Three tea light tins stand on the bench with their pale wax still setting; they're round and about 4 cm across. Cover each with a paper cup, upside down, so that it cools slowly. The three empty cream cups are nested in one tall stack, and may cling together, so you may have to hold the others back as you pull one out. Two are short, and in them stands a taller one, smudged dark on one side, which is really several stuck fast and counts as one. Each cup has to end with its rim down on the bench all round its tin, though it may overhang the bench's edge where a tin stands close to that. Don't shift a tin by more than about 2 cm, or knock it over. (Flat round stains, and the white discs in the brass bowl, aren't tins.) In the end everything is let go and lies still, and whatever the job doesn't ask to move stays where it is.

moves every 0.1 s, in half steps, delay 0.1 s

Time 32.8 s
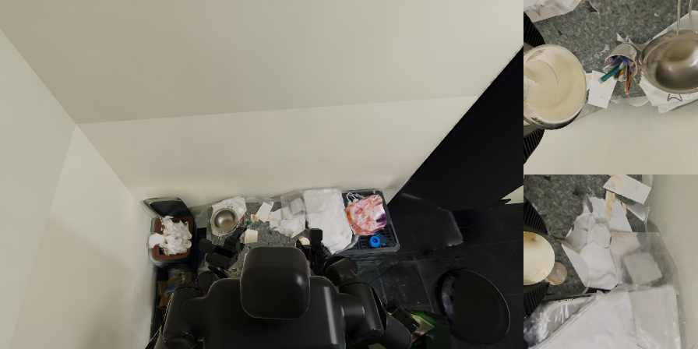C558 R559847367486576563599511509048e615769266 L487824369537564568511425565069e432777248

R514506501501500486500
R514506501502498485500
R508504501502498490500
R504504499
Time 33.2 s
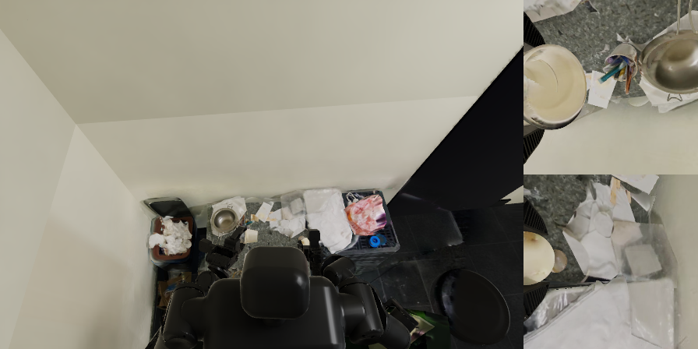C558 R561848368493576564600501510048e614769267 L487824369537564568511425565069e432777248

R506502500
R506502500
R506502500
R506502500
hold
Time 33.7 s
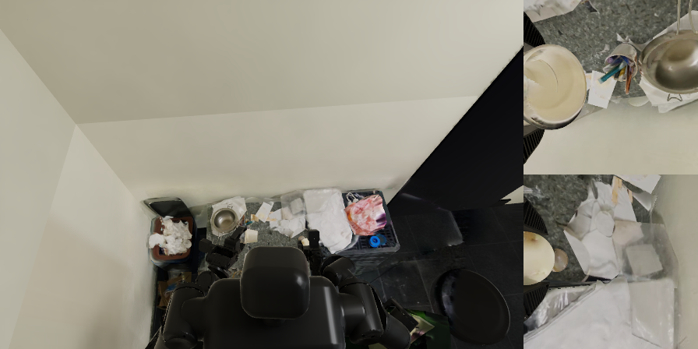C558 R561848367493577564599501510048e614769268 L487824369537564568511425565069e432777248

hold
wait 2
R497514527499500498500
R494526553497500500500
R489528566496500501500
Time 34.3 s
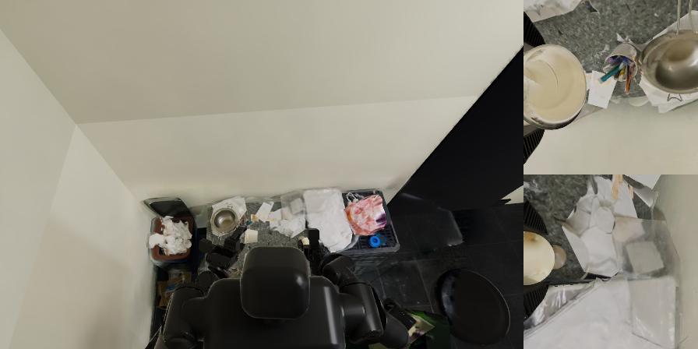C558 R562850371494577563600500510048e613770270 L487824369537564568511425565069e432777248

R495516539
R494520524
R493532519
R493532519
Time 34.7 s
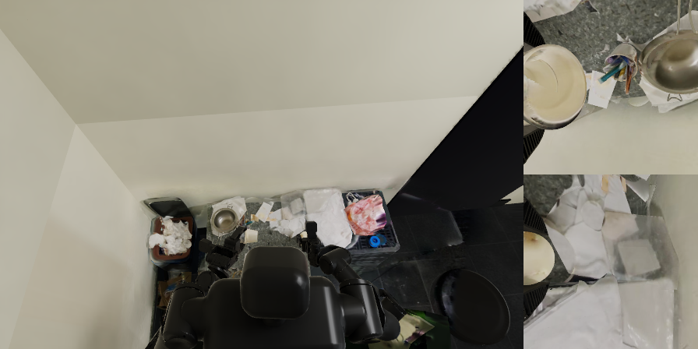C558 R561855379494578562600500510048e608773277 L487824369537564568511425565069e432777248

R495520515
R495518507
R496518501
R496520498
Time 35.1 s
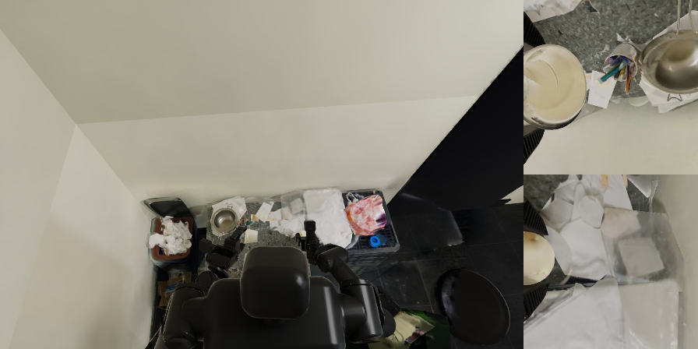C558 R561859381494578562600500510048e605774279 L487824369537564568511425565069e432777248

R494516500
R494514500
R494514500
R494516500
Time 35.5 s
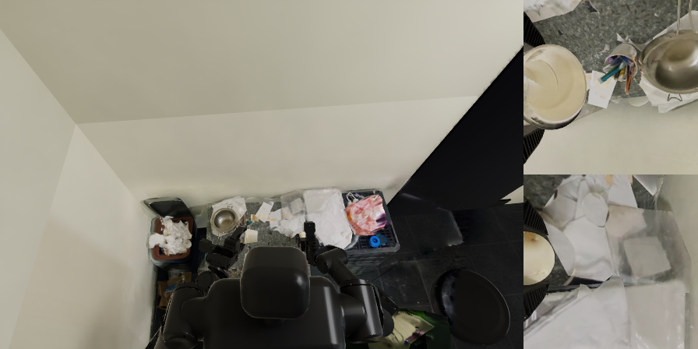C558 R561863381494578562600500510048e604775280 L487824369537564568511425565069e432777248

R494510500
R494504500
R496500501
R494500500
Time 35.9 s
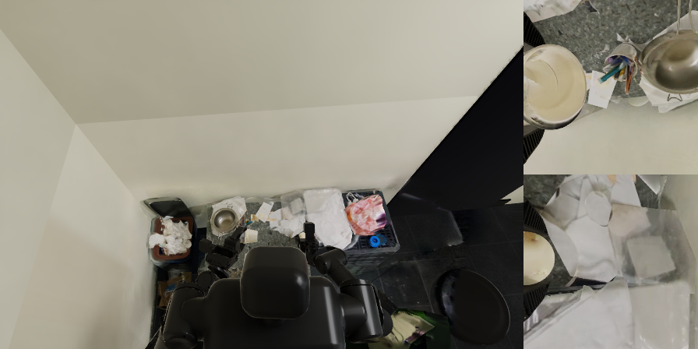C558 R561865381494578562600500510048e603775280 L487824369537564568511425565069e432777248

R494500500
R494500500
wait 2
R500502500
R500506500
R500504500
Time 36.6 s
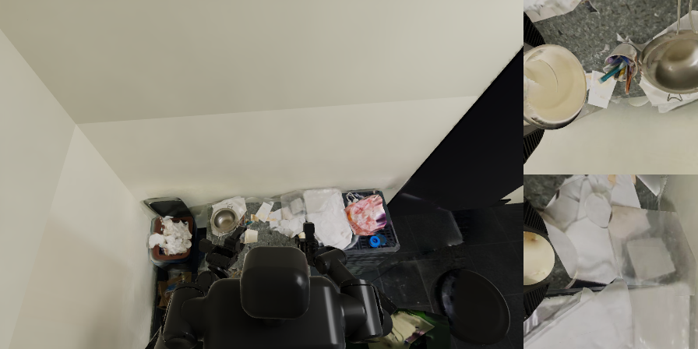C558 R560865381494578562600500510048e603776280 L487824369537564568511425565069e432777248

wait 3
R499504498
R499508498
R500508497
R502506496
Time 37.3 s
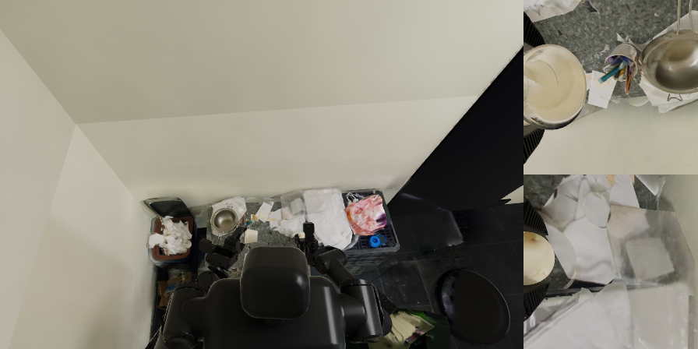C558 R560865382494578563600500510048e602776280 L487824369537564568511425565069e432777248

R500506494
R500506494
R500506494
R500506494
R500506494
R500506494
R500506494
R500506494
R500506494
R500506494
R500506494
R500506494
R500506494
R500506494
R500506494
R500506494
R500506494
R500506494
R500506494
R500506494
R500506494
R500506494
R500506494
R500506494
R500506494
R500506494
R500506494
R500506494
R500506494
R500506494
R500506494
R500506494
R500506494
R500506494
R500506494
R500506494
R500506494
R500506494
R500506494
R500506494
R500506494
R500506494
R500506494
R500506494
R500506494497500500520
R500506494497500500520
R502504496497500500516
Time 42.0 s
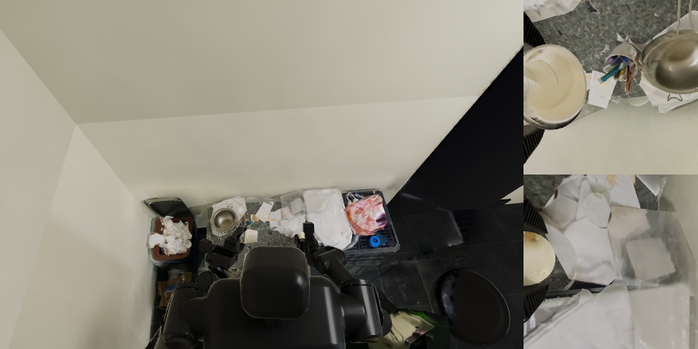C558 R560865381493578562600501510056e602776280 L487824369537564568511425565069e432777248

R506502500500502500507
R507500502
R506500500
hold
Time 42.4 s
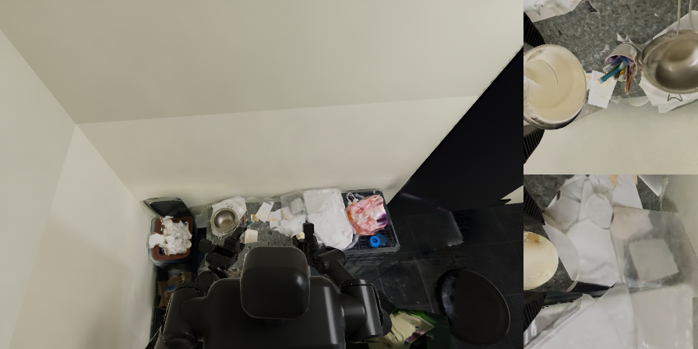C558 R560866381493578562600501510067e603776280 L487824369537564568511425565069e432777248

hold
R501476502498500515500
R500452500496502532500
R497438505499504538500
R487442501499502538500
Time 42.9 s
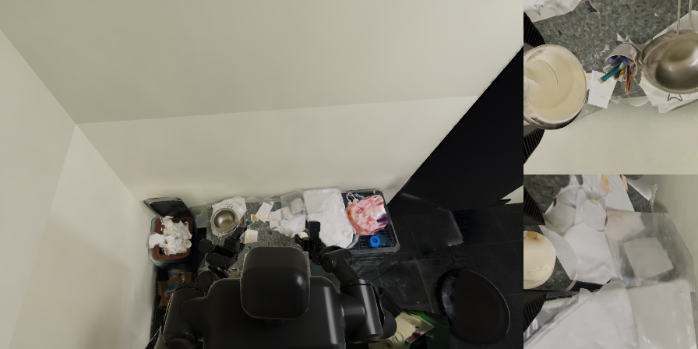C558 R560861381483578560598515508067e607774278 L487824369537564568511425565069e432777248

R477448499499502538505
R472452495497504540505
R458460492497504540500
R455464491498502537500
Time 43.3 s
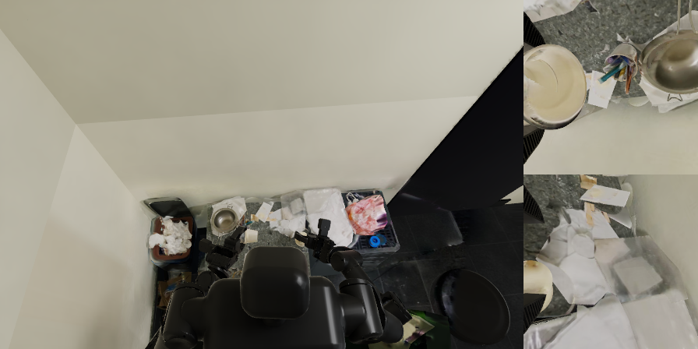C558 R556851380463572559591542505071e611771274 L487824369537564568511425565069e432777248

R447466488497502540500
R447466488497504540500e480512477
R446470487497504540500e475514477
R446470487496504541500
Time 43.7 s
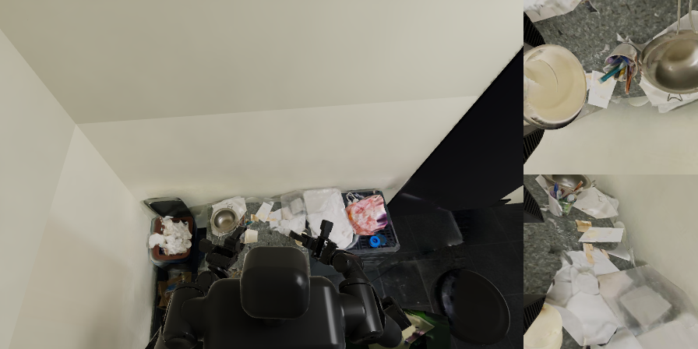C558 R546845377446561558576565502072e609772271 L487824369537564568511425565069e432777248

R450472488497504540500
R448470487497502540500
R450472485496504538500
R450470488496504538500
